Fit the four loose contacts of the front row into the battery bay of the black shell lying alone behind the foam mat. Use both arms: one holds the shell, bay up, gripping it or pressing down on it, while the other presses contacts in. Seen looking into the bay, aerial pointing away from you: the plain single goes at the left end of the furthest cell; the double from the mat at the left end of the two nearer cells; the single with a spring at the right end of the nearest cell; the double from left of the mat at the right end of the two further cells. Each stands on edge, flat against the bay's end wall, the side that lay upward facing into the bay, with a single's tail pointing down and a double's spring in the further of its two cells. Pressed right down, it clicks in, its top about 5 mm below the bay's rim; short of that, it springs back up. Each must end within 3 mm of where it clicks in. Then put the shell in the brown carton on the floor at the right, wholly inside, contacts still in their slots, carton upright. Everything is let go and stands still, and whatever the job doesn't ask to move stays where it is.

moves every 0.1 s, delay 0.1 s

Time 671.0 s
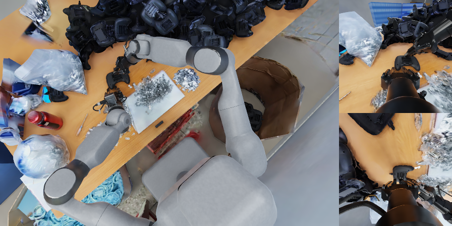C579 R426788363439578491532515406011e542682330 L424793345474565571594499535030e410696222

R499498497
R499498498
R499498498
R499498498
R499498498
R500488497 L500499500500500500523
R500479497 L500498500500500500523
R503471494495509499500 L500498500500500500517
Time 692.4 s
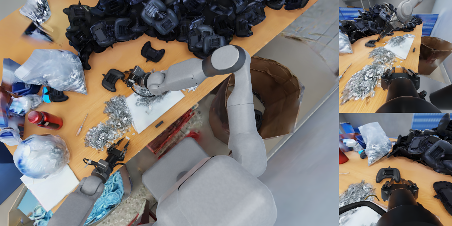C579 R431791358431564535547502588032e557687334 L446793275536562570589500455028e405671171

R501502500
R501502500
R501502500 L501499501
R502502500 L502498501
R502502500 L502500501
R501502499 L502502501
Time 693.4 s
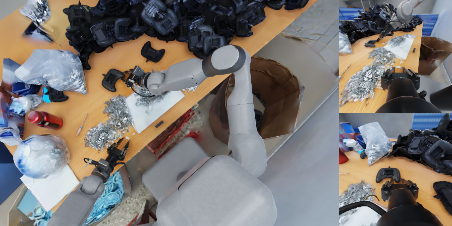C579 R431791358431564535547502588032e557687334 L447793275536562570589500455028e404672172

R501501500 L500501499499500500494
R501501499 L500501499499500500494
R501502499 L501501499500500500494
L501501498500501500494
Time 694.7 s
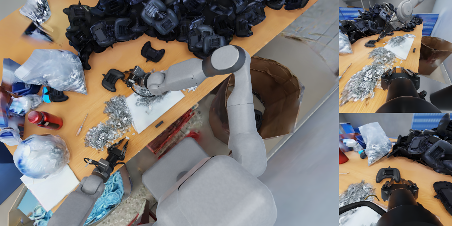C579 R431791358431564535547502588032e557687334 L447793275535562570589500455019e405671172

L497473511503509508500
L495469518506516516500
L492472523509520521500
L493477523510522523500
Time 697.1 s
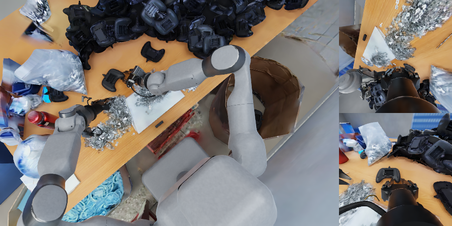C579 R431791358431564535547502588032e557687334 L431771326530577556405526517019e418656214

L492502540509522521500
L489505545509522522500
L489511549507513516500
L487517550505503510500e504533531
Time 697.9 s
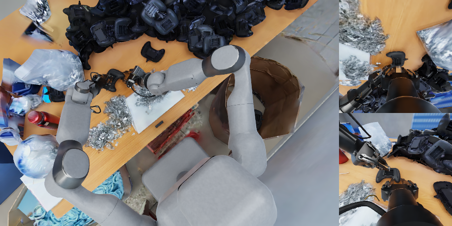C579 R431791358431564535547502588032e557687334 L425782356519577561414484548019e424673236

L501505507e496512501
L500500504e495507497
L500496503
L499497502
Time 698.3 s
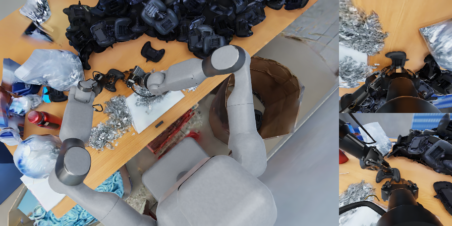C579 R431791358431564535547502588032e557687334 L426785359519577561414484548019e424677238

L500498502
L499498501
L499498501
L500498501
L500498501
L499498501
L500498501
L500498501
L500498501
L500498501
L500498501
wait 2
L499502502499501501500
L497504502
L498504502
L499506501e494510497
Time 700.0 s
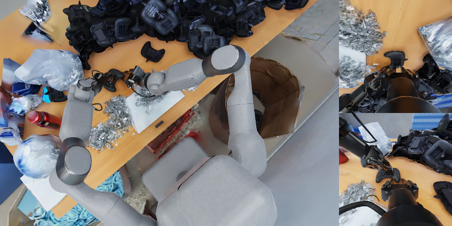C579 R431791358431564535547502588032e557687334 L425784360519577561414483548019e424678238

L500505502e493512496
L502503504
L501503504
L500504502
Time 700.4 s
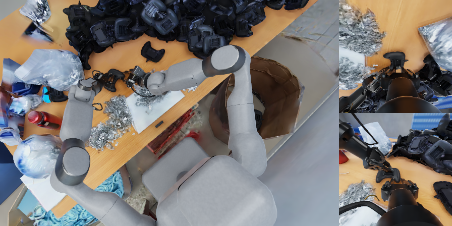C579 R431791358431564535547502588032e557687334 L425786360519577561414483548019e422682238

L500505501e495511497
L500505501e493512496
L500505501
L500505500
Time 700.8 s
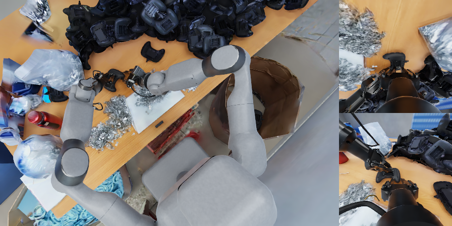C579 R431791358431564535547502588032e557687334 L425788361519578560414483548019e421685237

L499504500
L499504499
L499503499e494509495
L500502500e495508495
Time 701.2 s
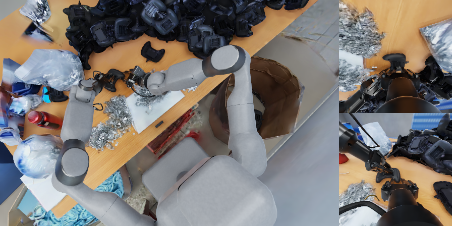C579 R431791358431564535547502588032e557687334 L425789361519578560414483549019e421686237

L500502500
L500502499
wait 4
L499502500
L499502500
hold
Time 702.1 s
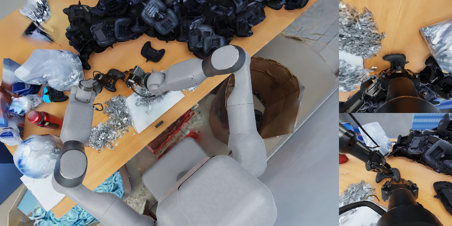C579 R431791358431564535547502588032e557687334 L424789361519577561414483548019e419688236

L500502499
hold
Le497505497
Le497505497
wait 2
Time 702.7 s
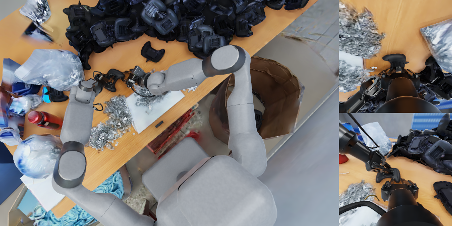C579 R431791358431564535547502588032e557687334 L424790361519577561414483548019e419689235

hold
L500501499500500501514
L500501499500500501505
L499500498
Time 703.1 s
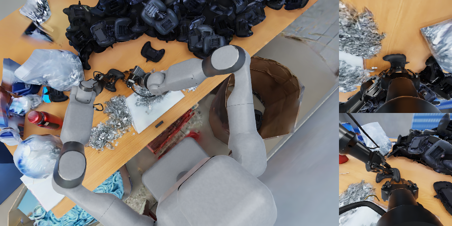C579 R431791358431564535547502588032e557687334 L425790360519577561414483548024e419689235

L497499498
L496498497
L496497496e494503493
L495493495e493502491
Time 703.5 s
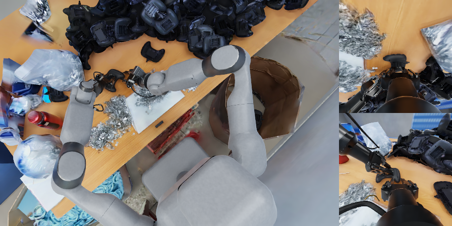C579 R431791358431564534547503588032e557687334 L425790360519577561414482549025e418689234

L496490496
R501500502 L497488498
R501500502 L499485501
L500488502
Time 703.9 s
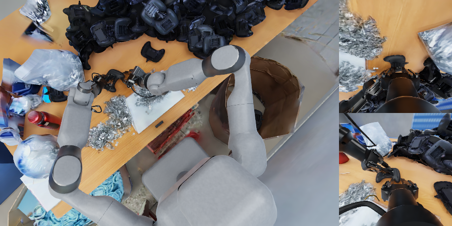C579 R431791358431564534546503589032e557687334 L423788358518578560414483548024e416688232

L501493502
L502496501
L501496501
L501496502
L501496502
L501496502
L501496502
L501496502
L501496502
L501496502
L501496502
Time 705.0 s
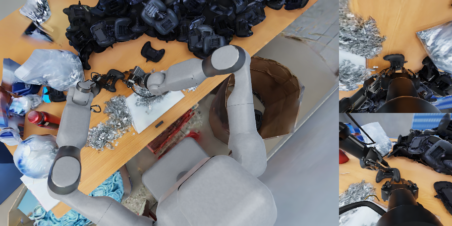C579 R431791358431564534547503588032e557687334 L423786358518578560414482548024e416687231

L500497501
hold
hold
hold
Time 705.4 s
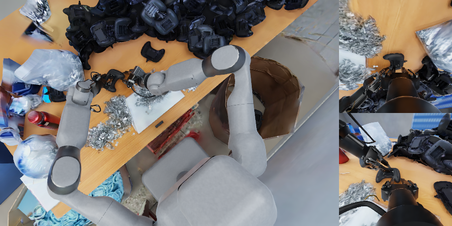C579 R431791358431564534547503588032e557687334 L423785358518578560414482548024e416687231

L502492498
L502484495
L506476482498501501500
L510474470496502503500
L517477458493504505495
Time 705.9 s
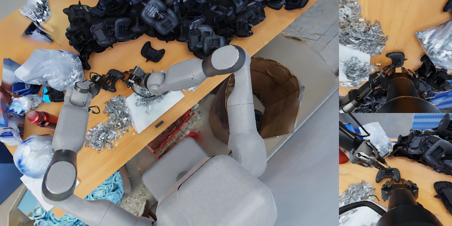C579 R431791358431564534547503588032e557687334 L424778353518579559415483549024e415680227

L520484449490505506495
L522490445488506507495
L521493443487507508500
L522497443486507508500
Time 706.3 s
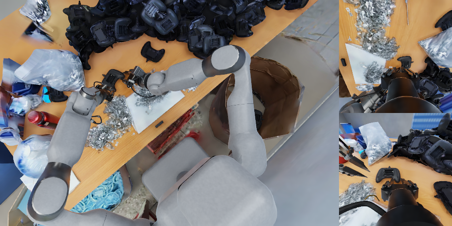C579 R431791358431564534547503588032e557687334 L430772335514587548419483556020e414668218

L521499443486507507500e522458496
L522503444486508507500e527458501
L519506443485508508500
L521511443485507506500
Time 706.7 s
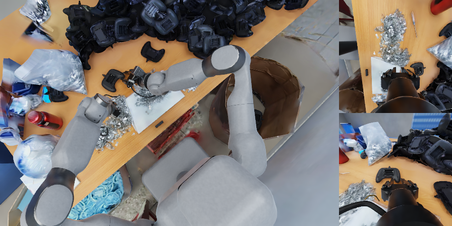C579 R431791358431564534547503588032e557687334 L440772310507596525428488568019e423651216

L521514445486507506500e526475508
L521519450488506505500e526479513
L519521455489506504500
L515525467493503502500
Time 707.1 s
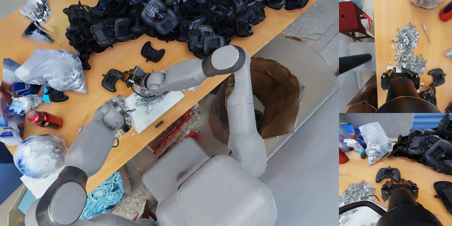C579 R431791358431564534547503588032e557687334 L448777291502600509434495575019e431643218

L514526479497501501500
L510523487e505505514
L507519494e507504515
L501510498
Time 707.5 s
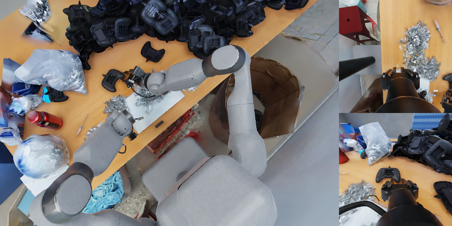C579 R431791358431564534547503588032e557687334 L454787282501600502436498577019e432644222

L501504498
hold
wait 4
L500503500
L500505500500501500500
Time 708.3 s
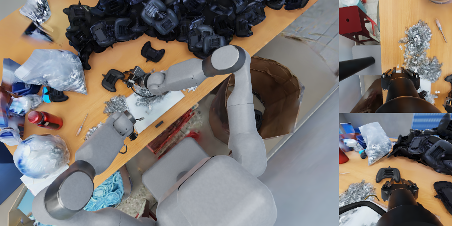C579 R431791358431564534547503588032e557687334 L454789281500600502436498577019e433645224

L500505500
L499505501500501500500
L499506502
L499507502500501501500
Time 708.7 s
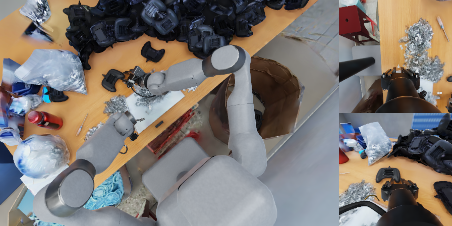C579 R431791358431564534547503588032e557687334 L454791281501600502437499578019e433646225

L500505502
L500503502
L499501502
L499501502
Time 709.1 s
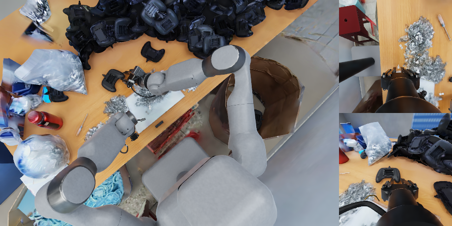C579 R431791358431564534547503588032e557687334 L455793281500600502438499578019e433647227

L500502502
L500500500
hold
L500499500
L500498500
hold
L500500500
L499501500
L499501500500500500495
L500500500500500500495
L500500500500500500494
L500500500500500500495
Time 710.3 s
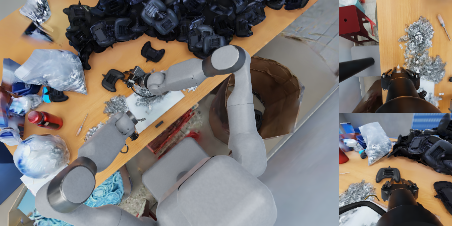C579 R431791358431564534547503588032e557687334 L455793282500600502438498578015e433647227

L500500500500500500495
L499500501500500500495
hold
hold
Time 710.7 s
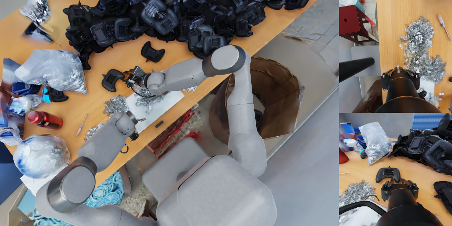C579 R431791358431564534547503588032e557687334 L455793282500600502438498578008e433647227

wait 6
L500498499500490500500
L500496499500479500500
L501496500500474500500
L502497499500472500500e506494500
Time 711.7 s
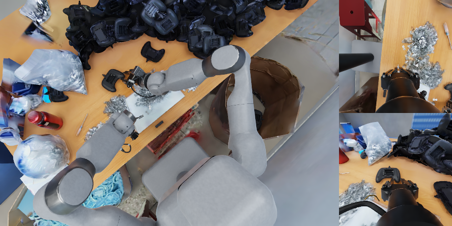C579 R431791358431564534547503588032e557687334 L454792282499600502422498563008e432648226

L501496499500469500500e511490502
L497495499500467501500
L497496498500464501500
L498497498500462501500
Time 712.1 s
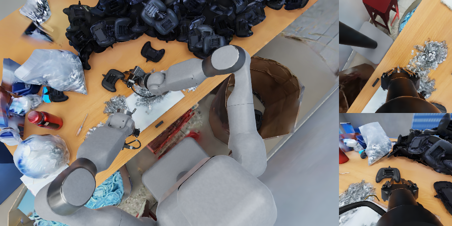C579 R431791358431564534547503588032e557687334 L454791282500600502402499518008e434646226

L497497498500461501500e499499497
L497498498499460501500e490505494
L502500498500458499500
L502500499500458500500
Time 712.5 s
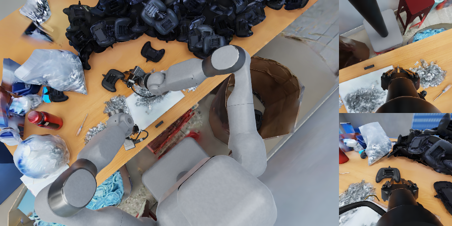C579 R431791358431564534547503588032e557687334 L453790281498600500406498465008e435644226

L498500497499458501500e481512491
L498499498499457501500e471519486
L505500498500456498500
L505500499500458499500
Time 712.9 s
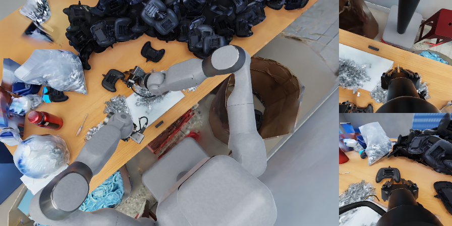C579 R431791358431564534547503588032e557687334 L452790280497600499455498410008e428649223

L502500498500458499500e481516490
L502500498500459499500e479518488
L505501498500460498500
L504501499501462499500
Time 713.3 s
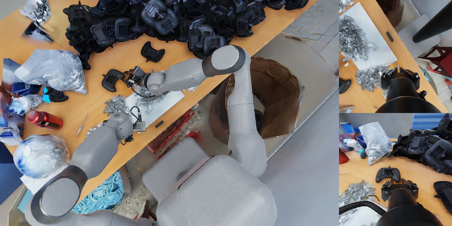C579 R431791358431564534547503588032e557687334 L452790279499600498519498402008e423654220

L503503499500464499500
L504504498500466499500e526476515
L497502499500469502500e533470518
L493501499499470502500
